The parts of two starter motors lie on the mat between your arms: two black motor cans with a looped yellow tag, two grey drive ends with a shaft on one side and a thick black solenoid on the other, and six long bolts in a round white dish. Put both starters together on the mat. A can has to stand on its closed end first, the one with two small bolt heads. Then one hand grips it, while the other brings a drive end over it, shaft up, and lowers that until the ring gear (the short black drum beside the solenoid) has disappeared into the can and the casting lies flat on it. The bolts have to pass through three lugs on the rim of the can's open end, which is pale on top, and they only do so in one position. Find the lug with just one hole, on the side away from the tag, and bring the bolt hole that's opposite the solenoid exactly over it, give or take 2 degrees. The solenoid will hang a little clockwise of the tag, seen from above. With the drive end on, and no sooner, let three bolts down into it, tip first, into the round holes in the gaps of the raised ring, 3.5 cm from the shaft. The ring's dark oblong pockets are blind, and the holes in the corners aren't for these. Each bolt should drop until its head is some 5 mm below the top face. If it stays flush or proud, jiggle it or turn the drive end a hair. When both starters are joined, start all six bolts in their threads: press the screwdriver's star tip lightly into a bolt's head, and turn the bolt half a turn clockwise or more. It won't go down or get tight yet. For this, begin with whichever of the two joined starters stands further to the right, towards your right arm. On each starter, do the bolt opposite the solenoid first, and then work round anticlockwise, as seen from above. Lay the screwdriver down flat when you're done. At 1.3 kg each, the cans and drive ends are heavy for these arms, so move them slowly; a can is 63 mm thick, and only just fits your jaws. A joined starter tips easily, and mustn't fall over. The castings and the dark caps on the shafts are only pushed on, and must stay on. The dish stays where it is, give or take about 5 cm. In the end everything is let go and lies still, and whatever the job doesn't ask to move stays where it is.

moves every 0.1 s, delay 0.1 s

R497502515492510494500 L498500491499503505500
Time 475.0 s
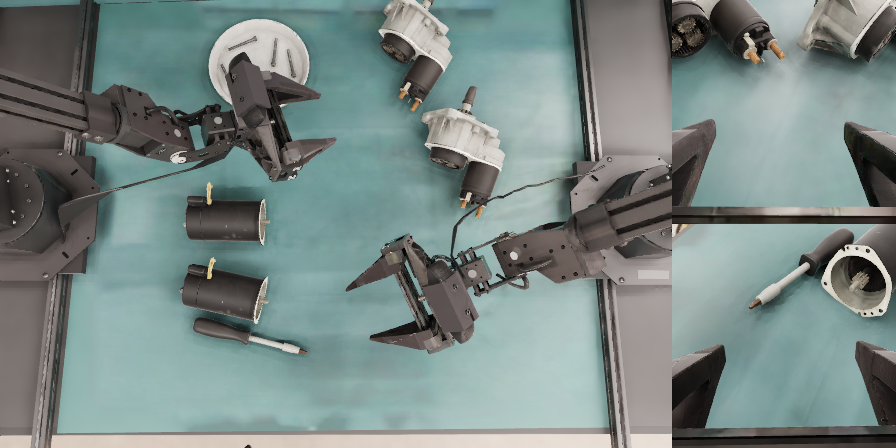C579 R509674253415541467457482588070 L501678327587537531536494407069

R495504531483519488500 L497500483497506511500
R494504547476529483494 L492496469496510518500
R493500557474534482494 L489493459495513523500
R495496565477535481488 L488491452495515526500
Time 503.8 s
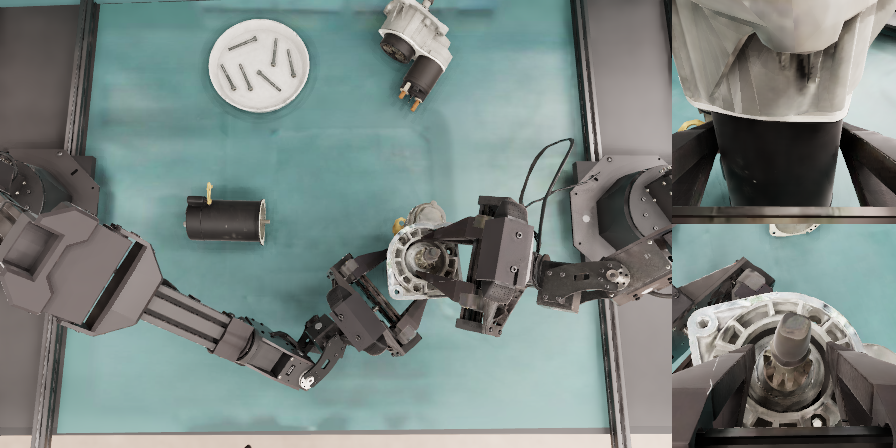C579 R526652272424563518522498598037 L532682275573518566567500426061

R501503498
R501503498
R501503499
R501502499
R509496497
R516491495
R522485494 L500500500500500499514
R523481494 L500500500500500499510
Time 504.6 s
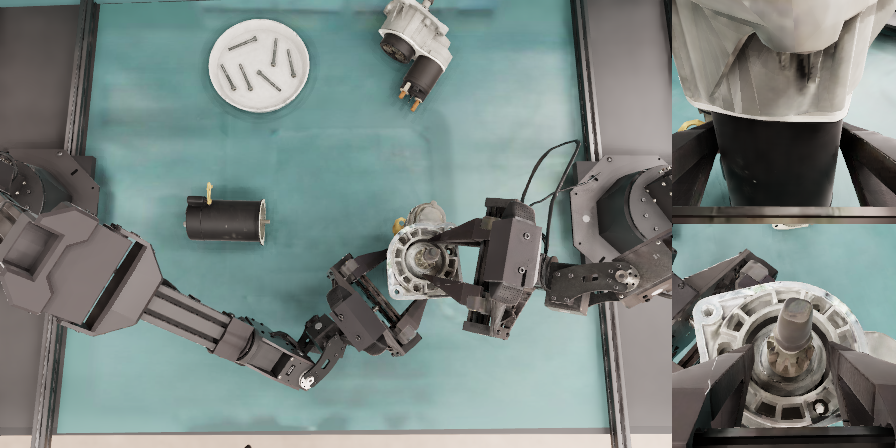C579 R529651270425564518522499598038 L532682275573518566567500426061

R525479501498506499500 L500500500500500500509
R526479507497511497500 L498507496
R524484519492524493500 L489506484
R519488528488535490500 L480504477
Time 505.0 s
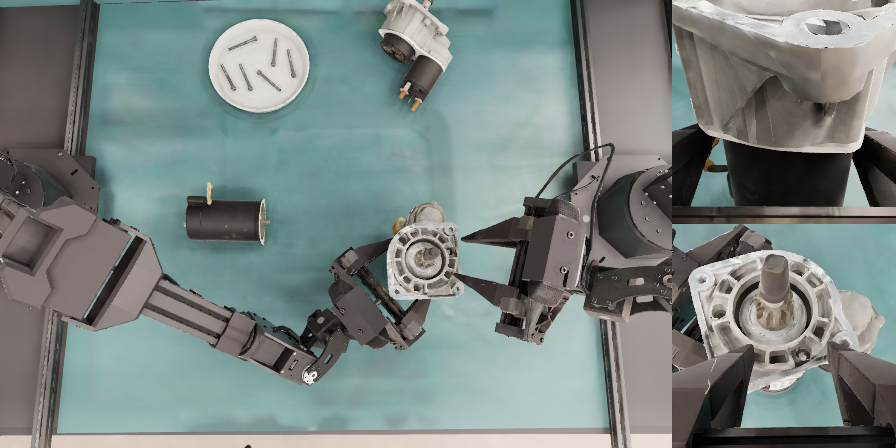C579 R538647271430567523531500595039 L533680277572517567568499427069

R517493531485542488507 L473502471
R515497531485545488507 L470500470
R513499527485545491507 L471500475501503505500
R511501523485546493500 L473500480501504509500
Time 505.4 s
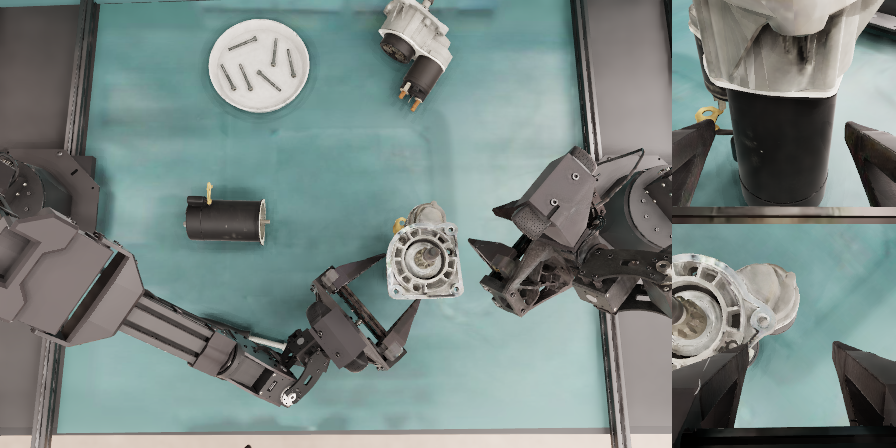C579 R545646282456581539572506569045 L526678269573518566567499426070

R506501522485546498505 L480502496503513523495
R501502522487546502500 L485504508505522536495
R494504525489546508505 L485504516505532539491
R489505527492545511500 L483505524503536538494
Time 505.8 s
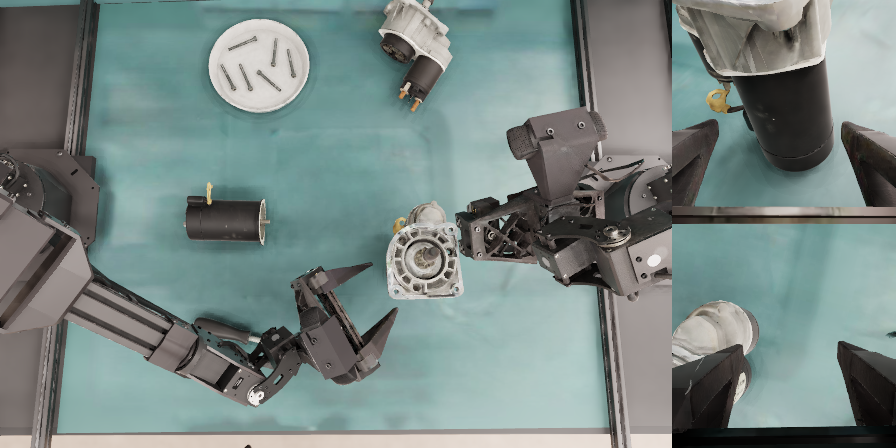C579 R548649290481589542598513517051 L520677267577536553549521415065

R483508535494545515507 L476505520500540531491
R479511541495544518505 L471504513497542524494
R478515549496535514507 L468504509491540516490
R479517554496526508505 L467505509487537511493
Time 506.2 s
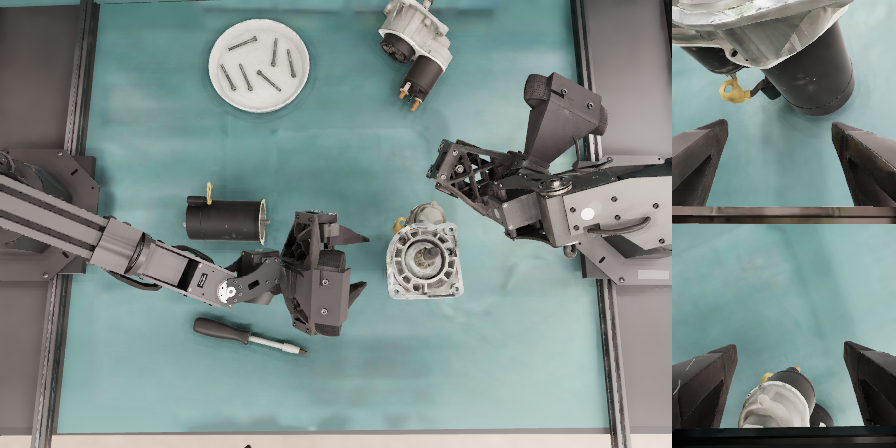C579 R545654301489590542589528463058 L513676273576562516495531405054

R483519559493509495507 L471508522483530509486
R486520562489495485505 L474512533481525509489
R485518566488493484500 L474516550494524507486
R482517568489499487500 L473518562507525505491
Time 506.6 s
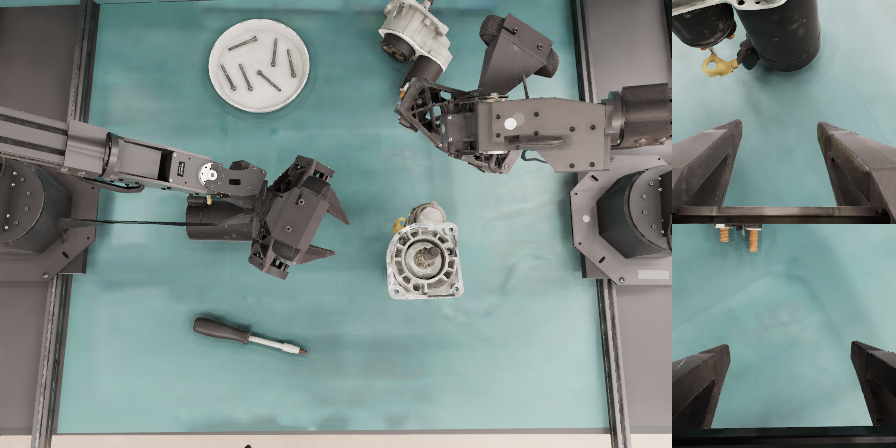C579 R539662321501594534588516454065 L505675282570568479458515410038

R484521563494508492500 L471515558522529500491
R487525556498513495500 L471510548531532495495
R495527537500510497500 L474505535536534493494
R501527522501505497500 L474504528536535494500
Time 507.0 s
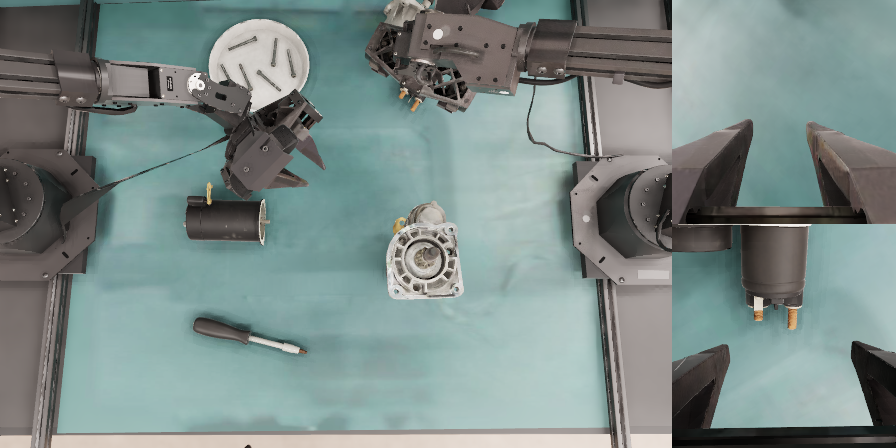C579 R535673341515596525585501447065 L496677303564573477431541440028

R502515511 L474505523536535496495
R501504506 L473506521536535498500
R502497503 L472509517533535504500
R502495503 L471512516531535509500
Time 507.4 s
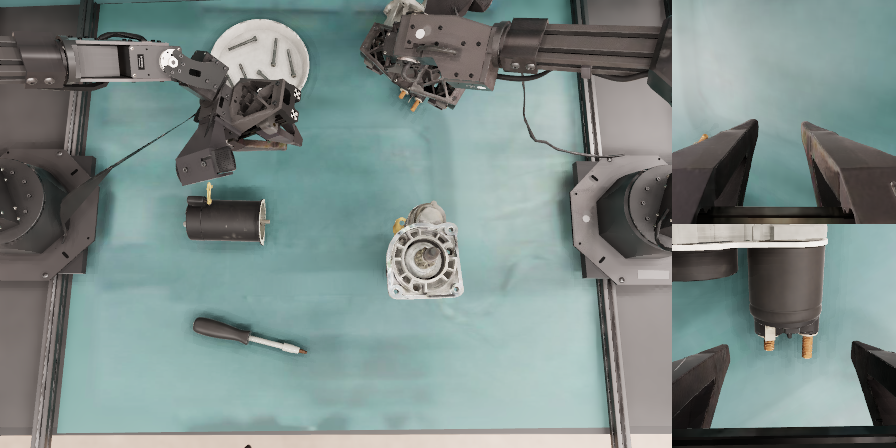C579 R535679344517595525584499445065 L488674313561578486422562502023

R503495502 L471519517521521521500
R502495502 L473522520514507530500
R502495502 L478523524509487534500
R502495502 L481524526508475535500
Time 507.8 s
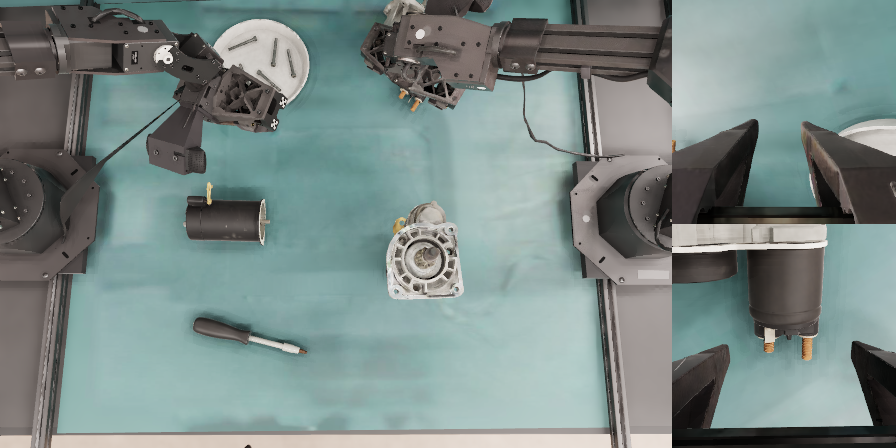C579 R535679344517595525584499445065 L477678321539592498413538531022

R501495502 L486521529511465529500
R499495501 L489518532515460525500
R500497500 L493516533520458518500
R500498500 L495515533523458514500
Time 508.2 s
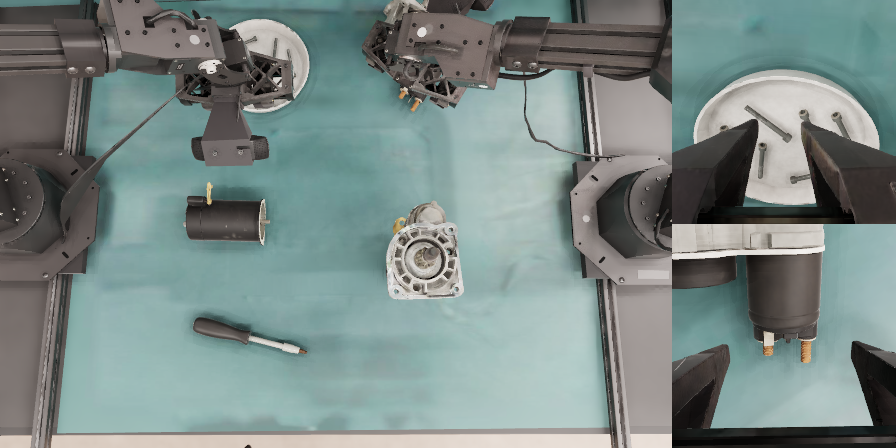C579 R535679345517595526583500445065 L470682335504597523401507488022

L495525524516473510500
L493535515508488508500
L495530506502497505500
L495521500499499504500
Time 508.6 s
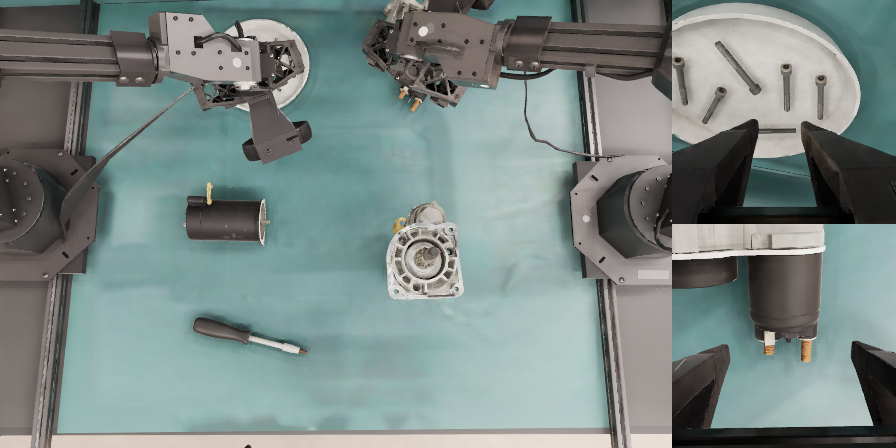C579 R535678345517595526583500445065 L468686345487591540408505460022

L494515497498499504500
L493515496497498505500
L494515496498498504500
L494514496498499504500
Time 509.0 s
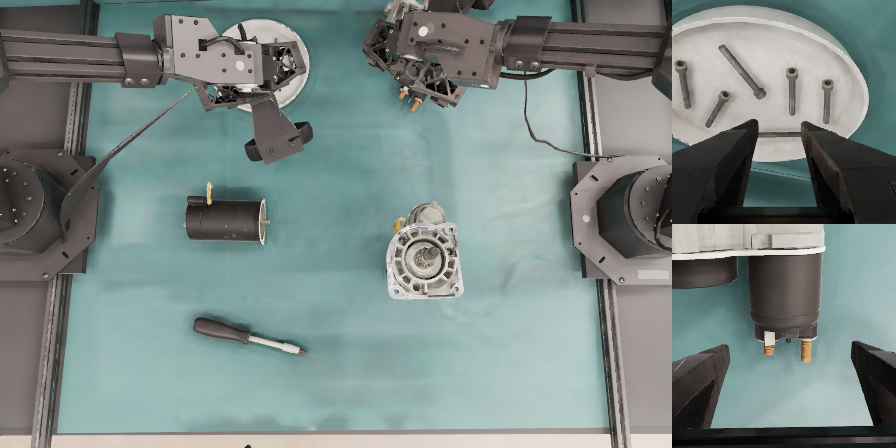C579 R535678345517595526583500445065 L468688345487590541408505460022

L495510497498499503500
L497507497
L497504498
L499502499
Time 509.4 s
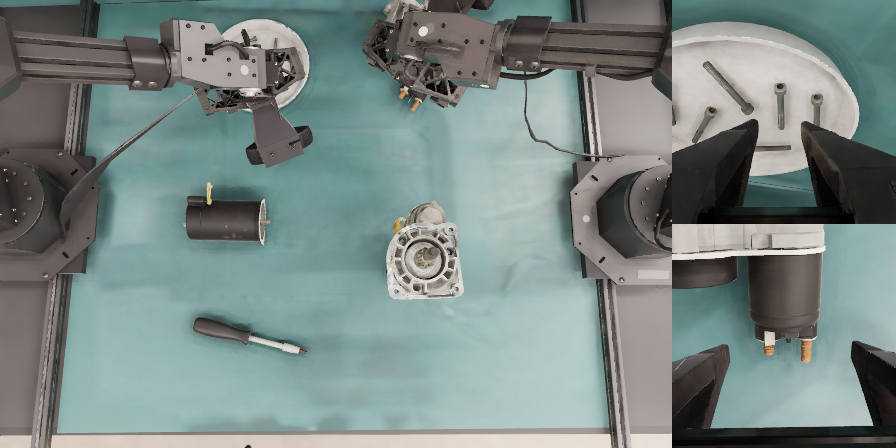C579 R535678345517595526583500445065 L467691344484591539409502459022

hold
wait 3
R501508503 L499508503
R502517506499500501500 L498516507500501499500
R503525509 L498521510
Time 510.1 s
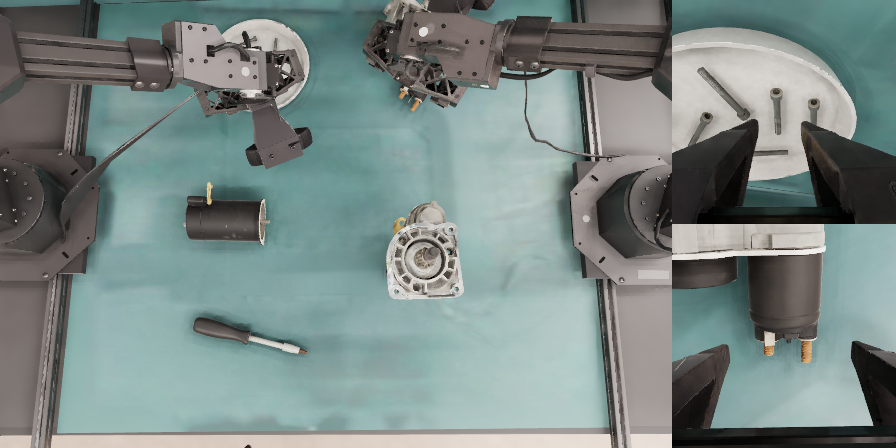C579 R535679345516595526583501445065 L467693344484591539409501459022

R505531510 L498523511
R506533508 L498518509
R506531507 L498514506
R505527506 L499507504
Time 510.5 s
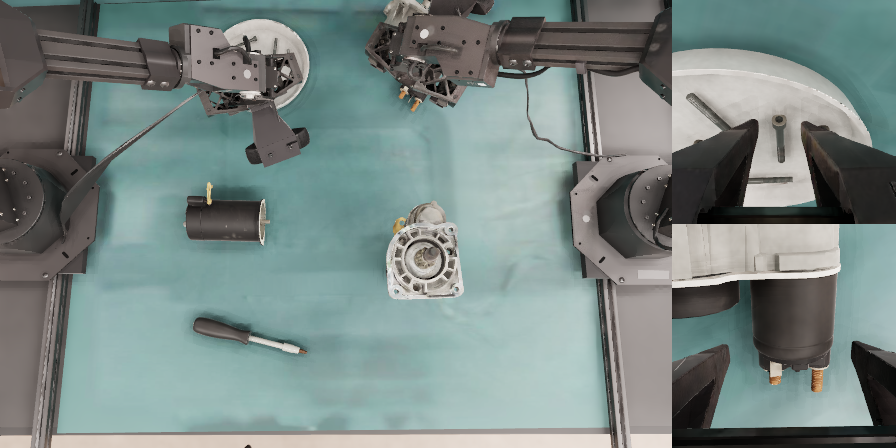C579 R536686348515596526583502445065 L466700347485591538408501460022

R505523504 L500503502
R504517502
R503511500
R503508500499501498460
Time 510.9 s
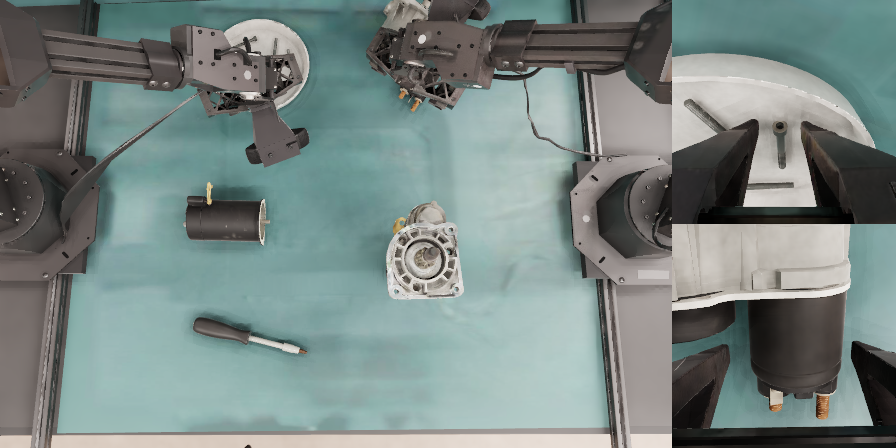C579 R537691350515596526583502445065 L466701348485591539408502460022

R503508500499501498460
R502508499499500498460
R502508500499500499460
R502508500499500499460
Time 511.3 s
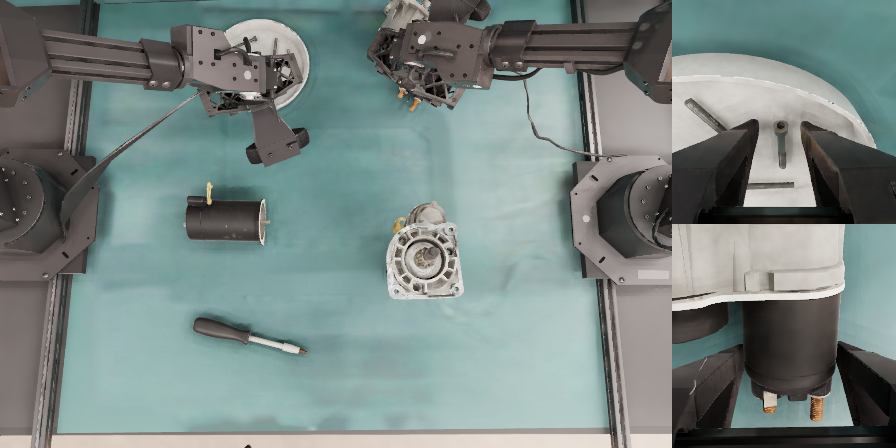C579 R537691349515596525583502444047 L466701348485591539408502460022

R501507500500500499460
R501507500 L499501501499500500479
R501507500 L499501501499500500479
R501507500 L499501500499500500489
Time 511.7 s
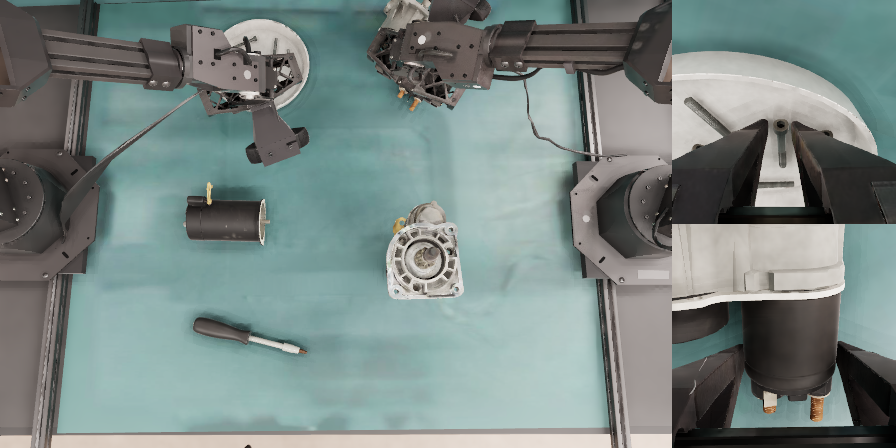C579 R537691349515595525583502444047 L466701348485591539408502460009

R501507500 L500501500499500500494
R501507500 L500501500499500500494
R501507500 L500501500499500500494
R501507500
R501507500
R504505497 L500489500
R507504494 L500478500
R509503490 L509460490496499495494
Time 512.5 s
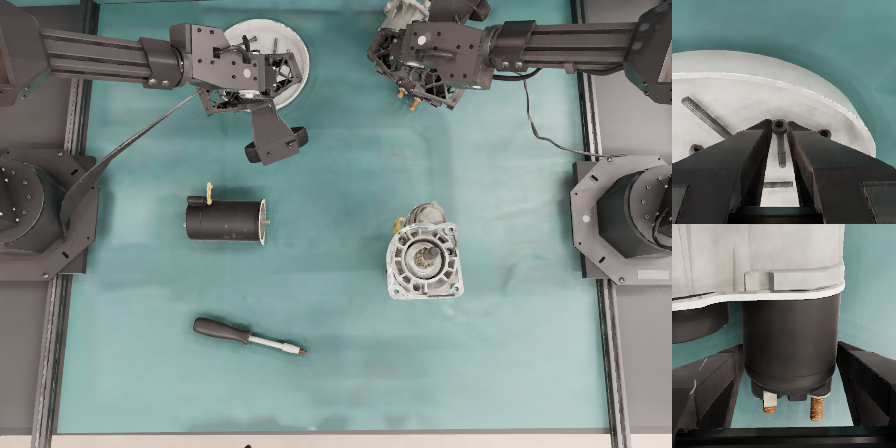C579 R537691349515595526583502444047 L465700348484591538408500460007

R513502486 L521443482494500489494
R518502480 L537438465486500481494
R520502476 L547440451480499477494
R521501473 L553442442473499477494
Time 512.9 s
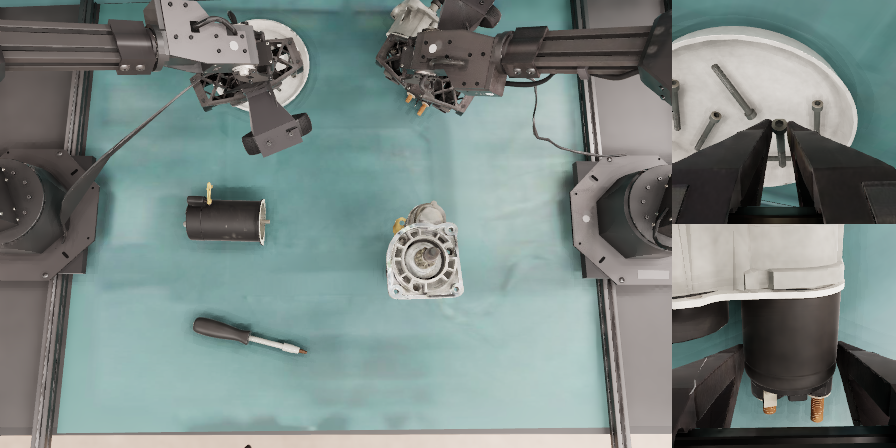C579 R541691347515595527583503444047 L470687341493596526410505457007

R520501472 L554442439469499479494
R520501471 L553440439466500480494
R520501472 L552437439465501480494
R520501472 L551438439465502479494
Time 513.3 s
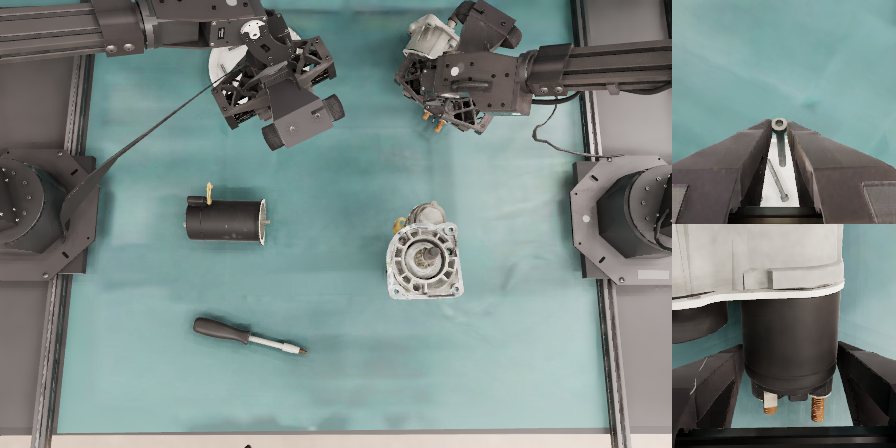C579 R548692339515595526583502444047 L487672321514598489413507451007

R520501472 L551440440465502479494
R520500472 L551441440466501479494
R520500473 L551440439466502479494
R520500473 L549439437466504480494
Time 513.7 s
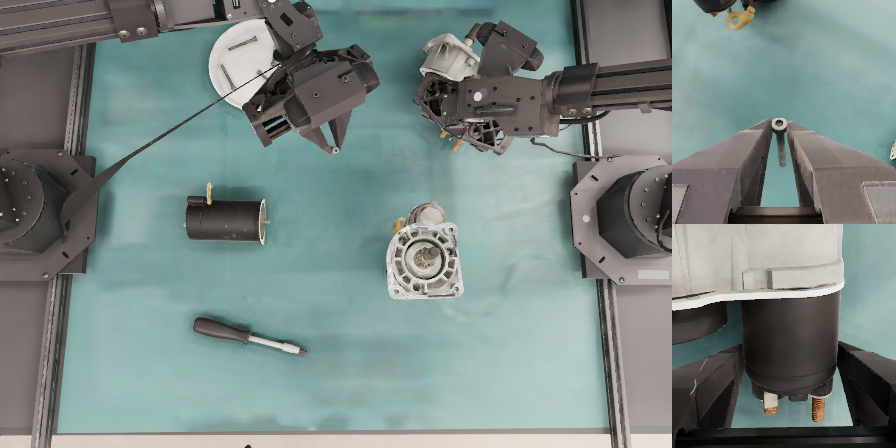C579 R555692331516595526583502444047 L505655301535581453416505447007

R520500474 L546437436466506481494
R520500474 L538456445471506485494
R520500475 L530475456476506488494
R519501477 L519494472486504493494
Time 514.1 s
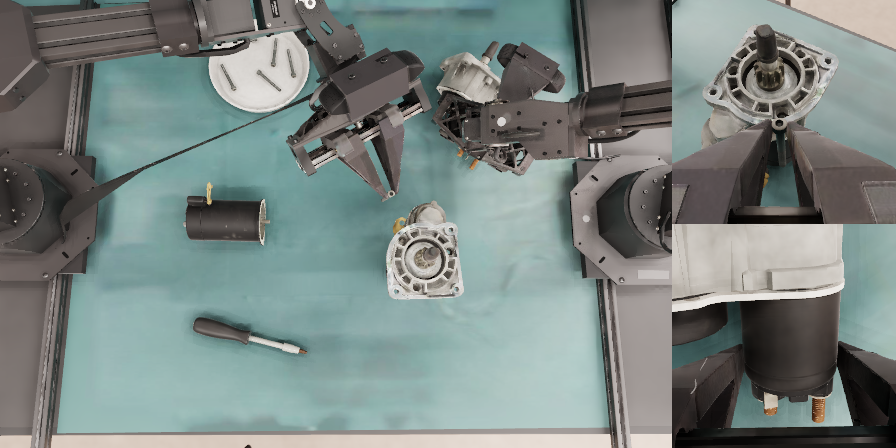C579 R561692324516595526583502444047 L520642283544552427415499448007

R516501479 L511503483493503496494
R514503482 L505498488497503496494
R512504484 L502492490498502496494
R509504489 L501487490499502496494
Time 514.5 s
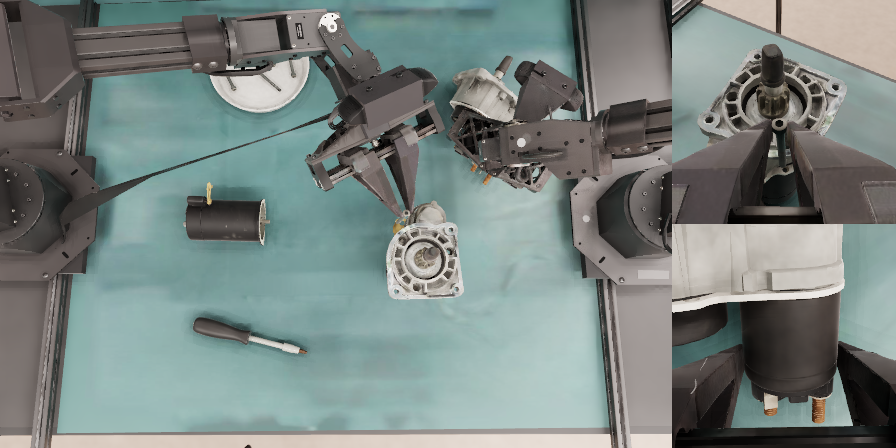C579 R566692318515595526583502444047 L523646279544545422414496449007

R506503492 L500487490499502496494
R504503494 L500487490499502496494
R504503494 L499487490499502497494
R505503495 L499489491500502497494
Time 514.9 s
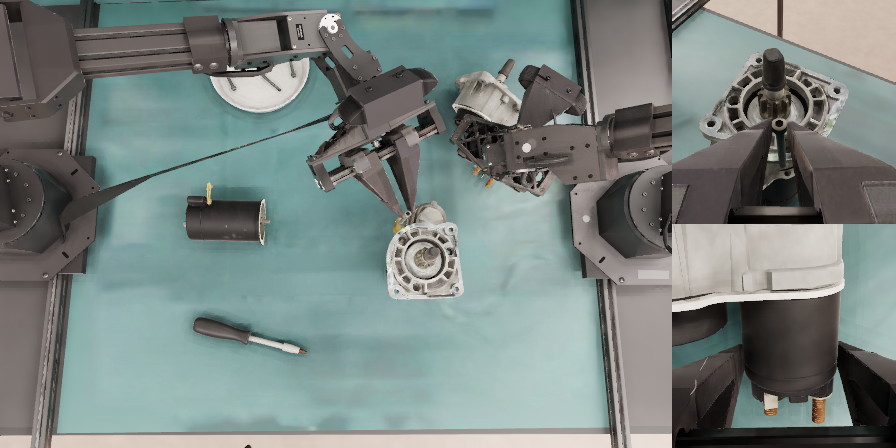C579 R567692317514595526583503444047 L524645279544544422414497449007

R505503495 L499490495500502497494
R504503495 L499490497
R503502496 L500491499
R503502497 L501493501
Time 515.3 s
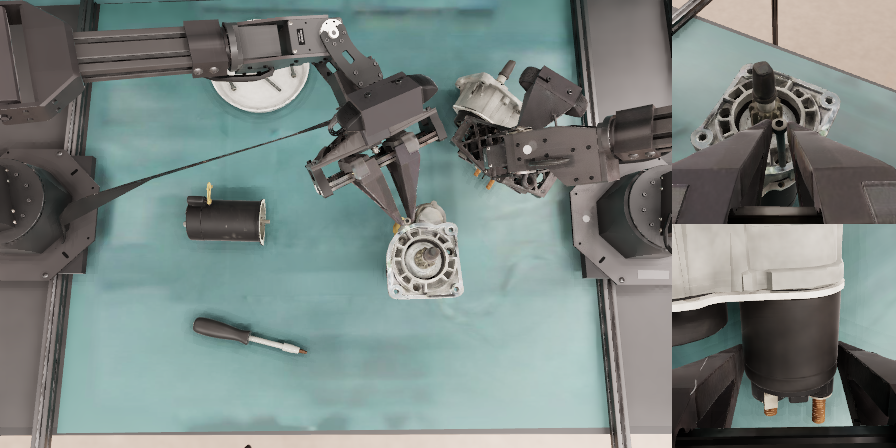C579 R567692316514595526583503445047 L523644277544543421413498451007

R502502498 L500497501
R502502498 L500498501
R502502498
R502502498
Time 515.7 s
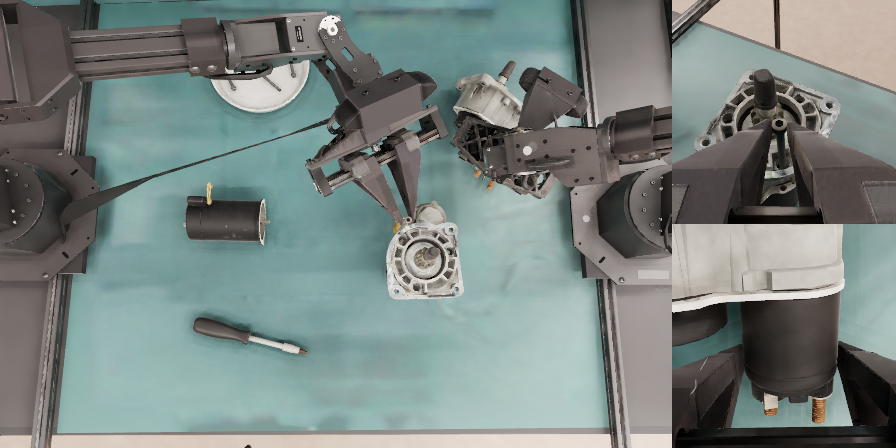C579 R567692316515595526583502445047 L523643277544542421413499451007

R502502498
R502502498
R502502498
R502502498
R502502498
R502502498
R502502499
R502502498
R502502498499500499520 L502502497
R502502499499500499520 L503504494500500499494
R502502499499500499517 L504505492
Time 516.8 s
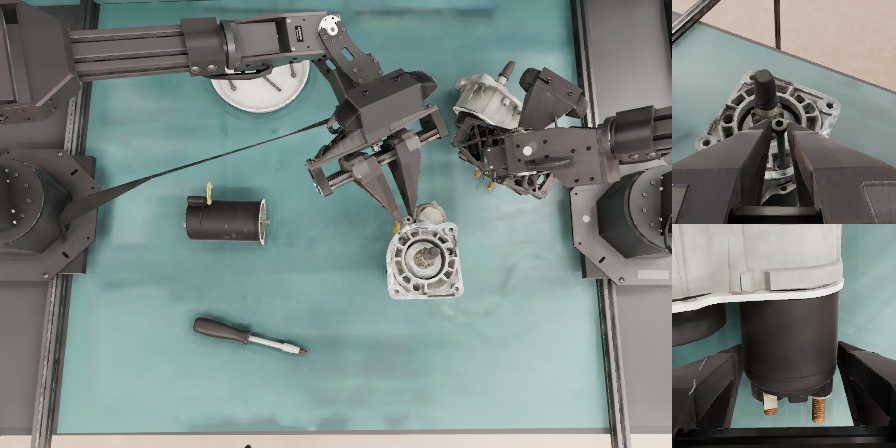C579 R568692315515595525583501444055 L524643277544542421413500451007

R498500503 L504506489501500499494
R495488500 L502510491
R493476497 L500514494
R490465493 L499513497
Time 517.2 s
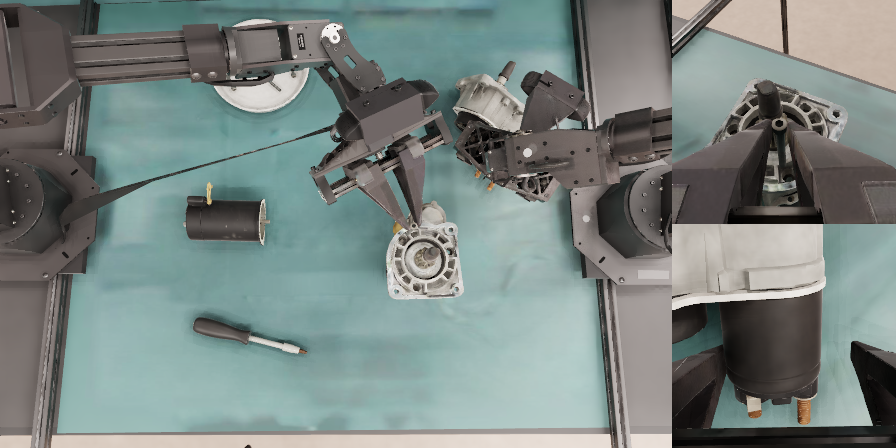C579 R569692315518595525583499444065 L525643275546542422413503451007

R488461491 L499511497
R489460493498500502500 L499511497
R490461497496500502500 L499511498
R495467508487500504492 L499511497
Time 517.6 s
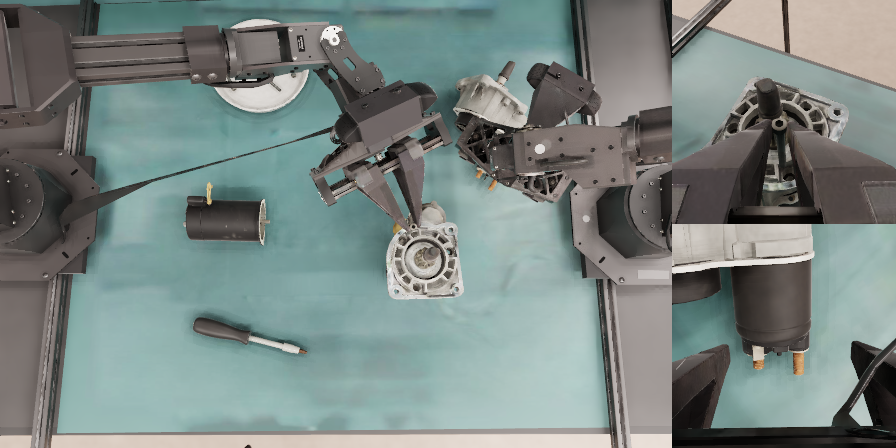C579 R567681311519595523583497445065 L525643275546542422413503451007

R500473518480501505492 L499509498
R505475528475508506483 L500506498
R506474530473513507487 L500504498
R510472538476506508482 L500503499
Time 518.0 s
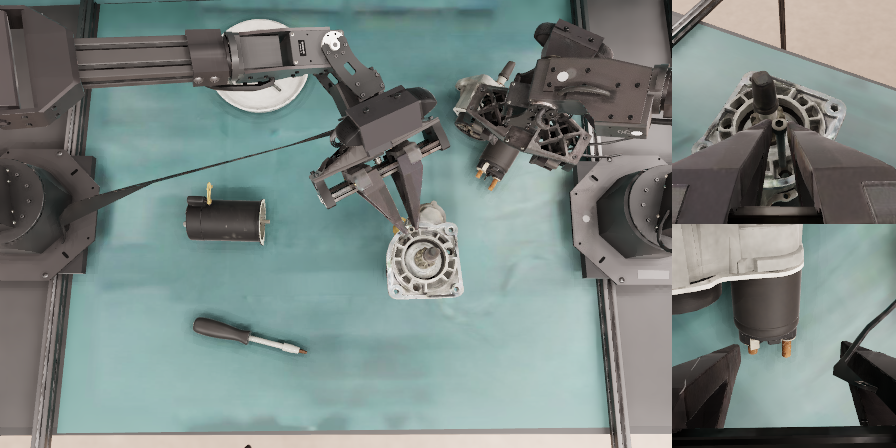C579 R569674316517599498583485446050 L525645274545543422413502451007

R513471545480496509488
R514480550486487514489
R513489552490483518494
R506499554489495526500
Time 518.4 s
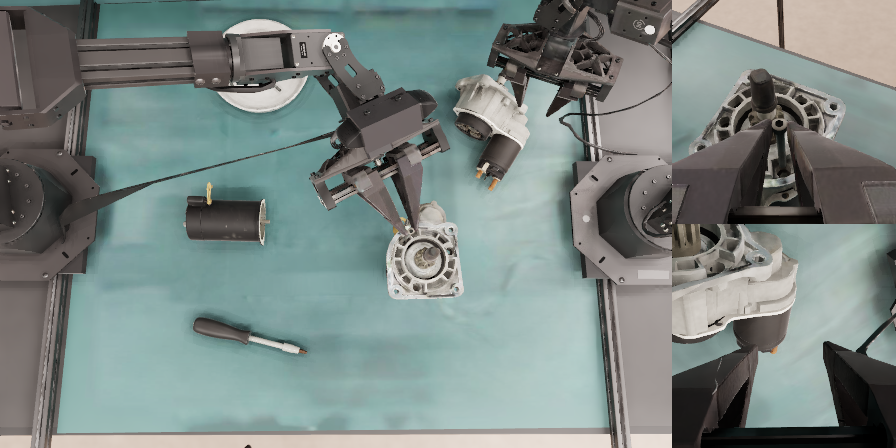C579 R574668331508596474589482459033 L525646274545543422413501451007

R499503554486508531500
R493510546487518529500
R488515538490520525500
R485520519494513515500
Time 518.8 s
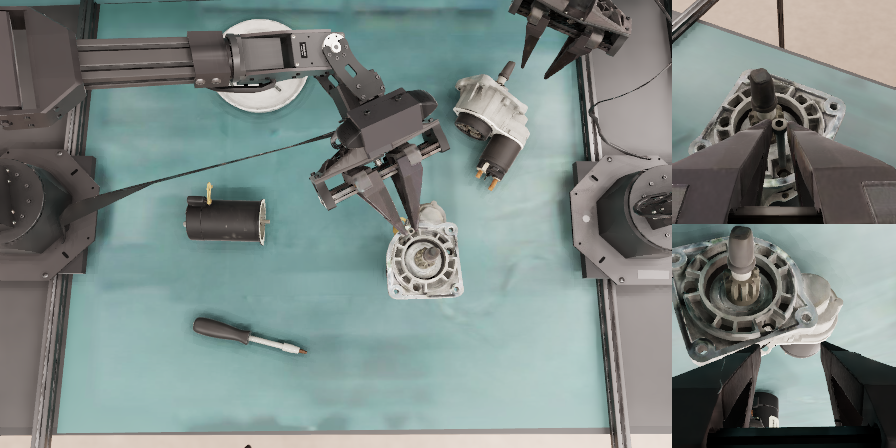C579 R575672345475588459589503454031 L525646274545543421413501451007

R486522506498507507500
R490514500500503503500
R494505500
R497499502
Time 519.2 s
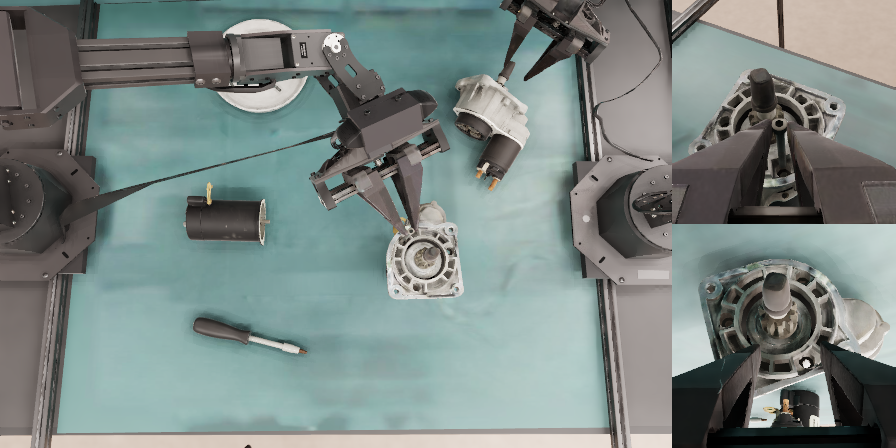C579 R572679347464583458584508446031 L525646274545543421413501451007

R499498503
R499498502
R499498502
R500498502
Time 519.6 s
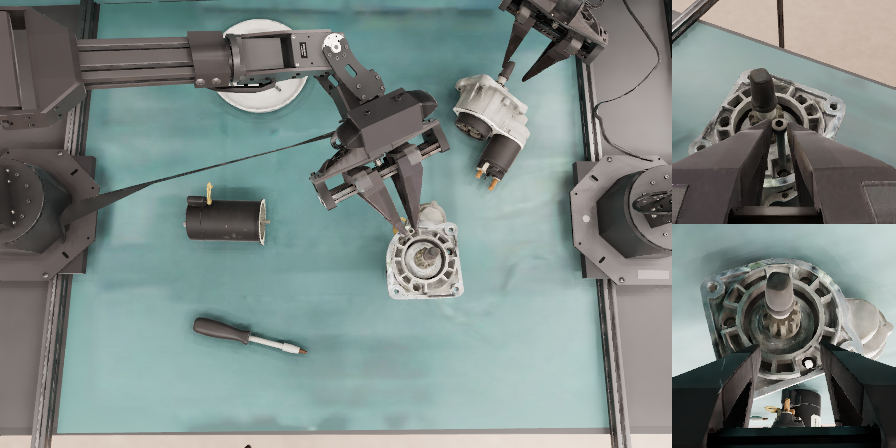C579 R571680347464583458584509446031 L525646274545543421413501451007

R500498502
R500498501
R500498501
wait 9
L500503499
L500505499499500499494
L499511500
L499517499
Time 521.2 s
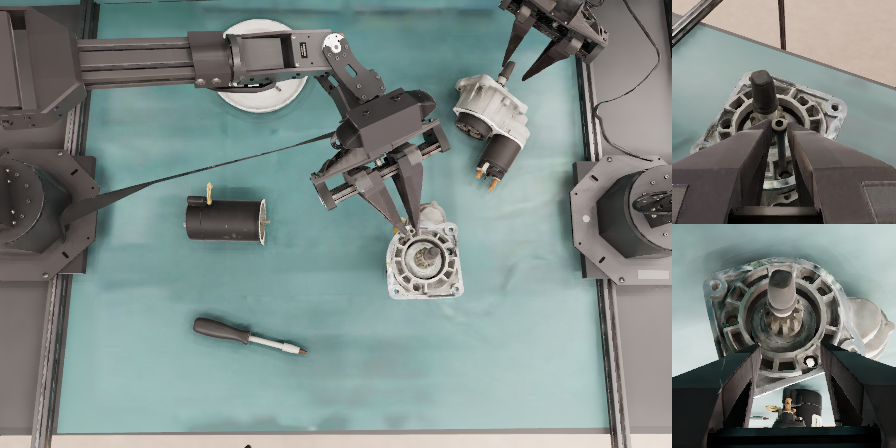C579 R571679347463583458584510446031 L525646274545542421413502451007

L499521500
L499524500
L498521500
L498514500
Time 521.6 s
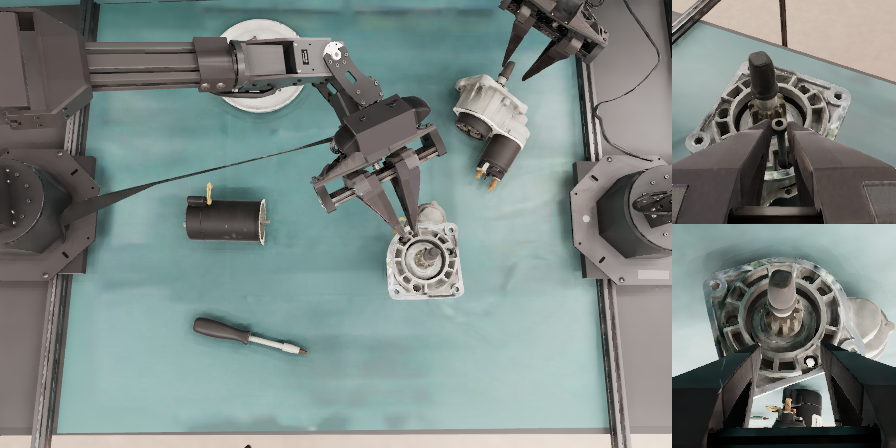C579 R571679347463583458584510446031 L525649274546540421413503451007

L498514499
L498514499
L498514499
L498514499
L498512499
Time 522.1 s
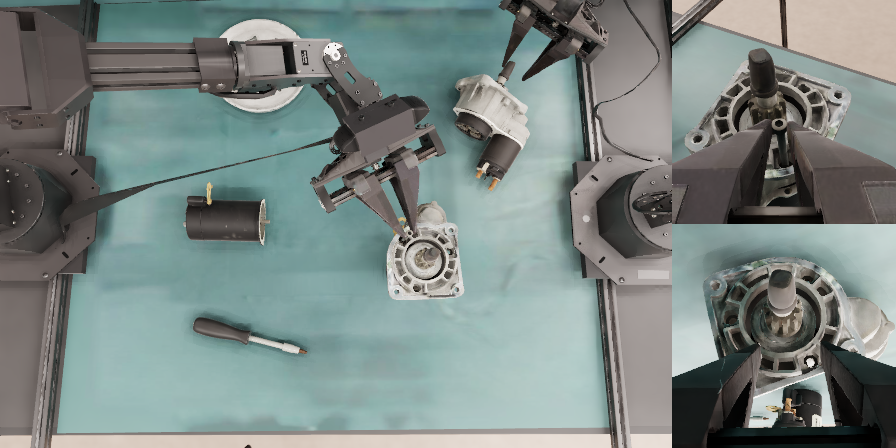C579 R571679347463583458584510446031 L525651274546541421413502451007

hold
L499496499
L499497499
L499497499
L499497499
L499497499
L499497499
L499497499
L500497500
L500497500
L500497500500500499514
L500498500500500499510
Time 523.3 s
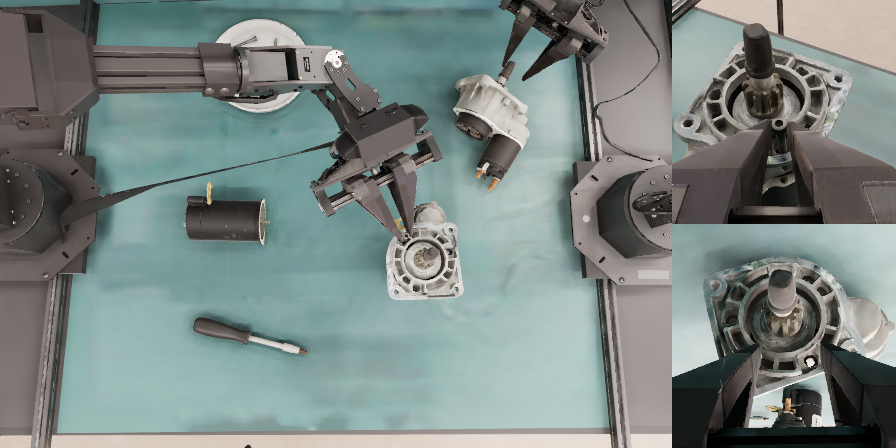C579 R571679347463583458584510446031 L525654274545542421413501451008

L500498500500500499508
L501498500
L501498500
hold
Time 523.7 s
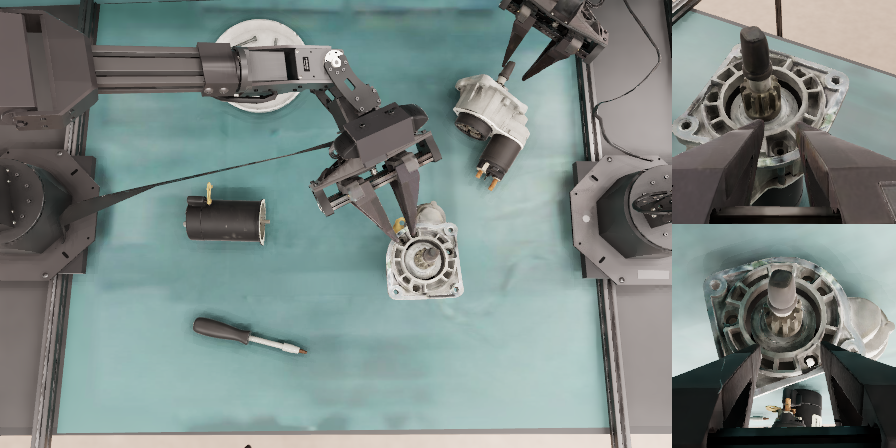C579 R571679347463583458584510446031 L524654274545541421413501451016

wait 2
L497491508
L493482515
L485482530507499502500
L481487545513497504500
L476507563527496506506
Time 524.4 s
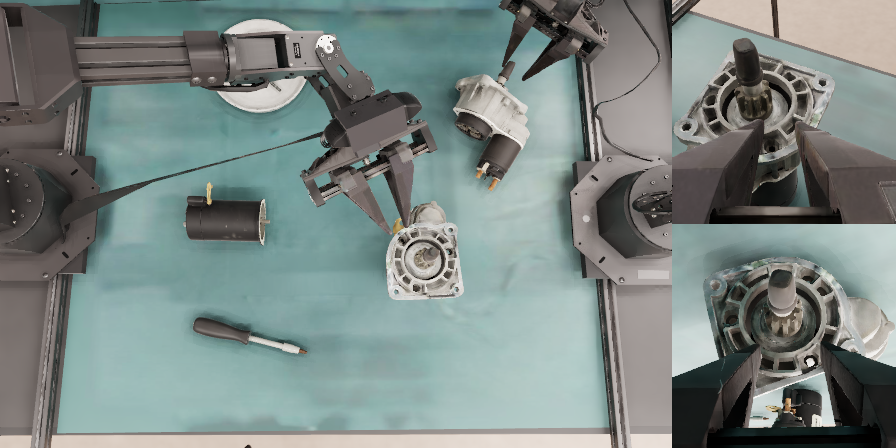C579 R571679347463583458584510446031 L521649277543545422412503452016

L471527572537497509506
L467539578541500513500
L465543579541502516500
L464542581541502517493
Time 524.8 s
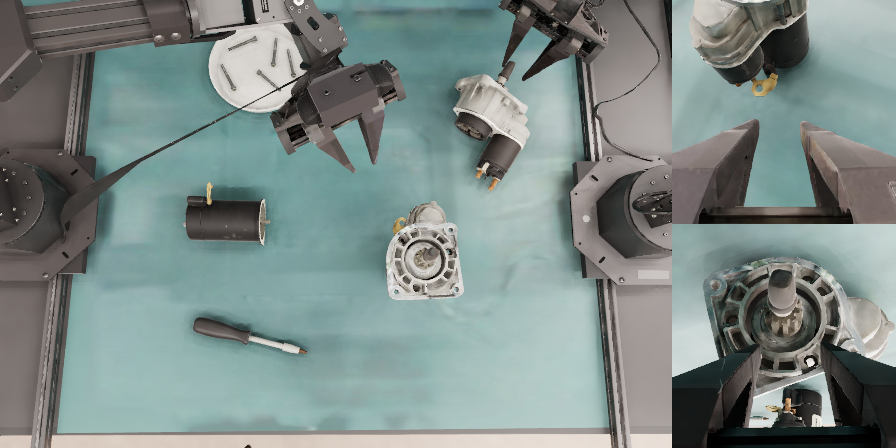C579 R571679347463583458584510446031 L510658301536577447411512456022

L466540582542501515493
L466538582542502515492
L463541582542503517500
L462544579539504521500
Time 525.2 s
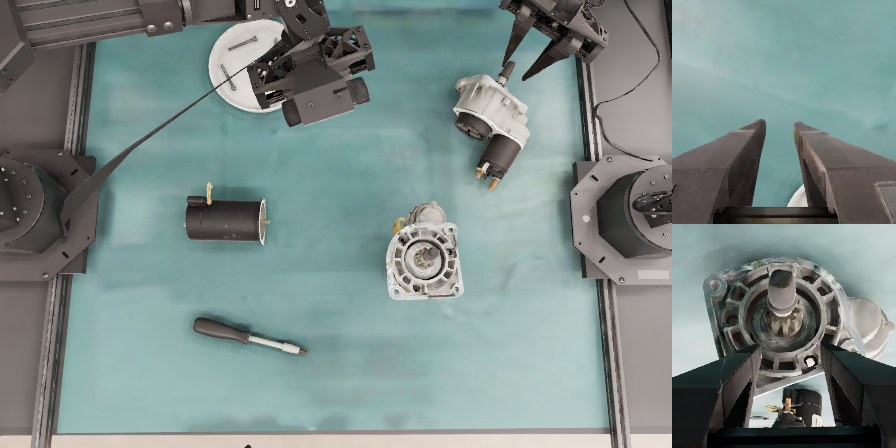C579 R571679347463583458584510446031 L498671327519598490406515468013

L463548576535504523500
L471551553522502518500
L479551531510500512500
L488535516503499506500
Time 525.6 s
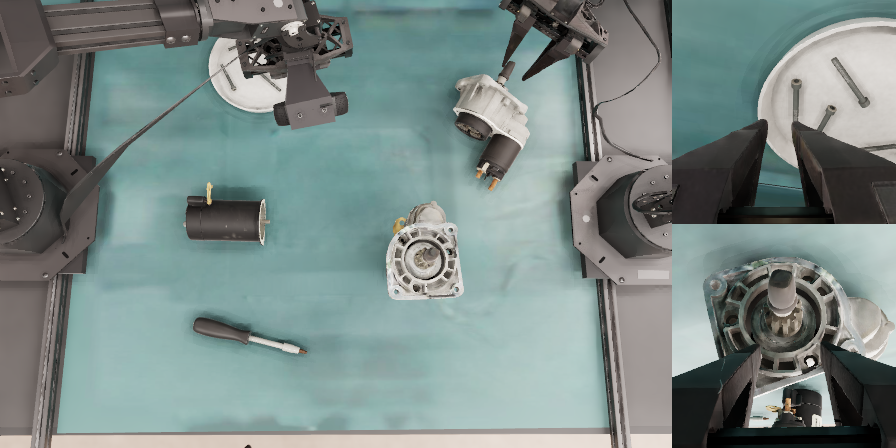C579 R571679347463583458584510446031 L487684348500597524403505477012

L492522510501499504500
L493513508501499503500
L493512507501499503500
L493511507501498503500
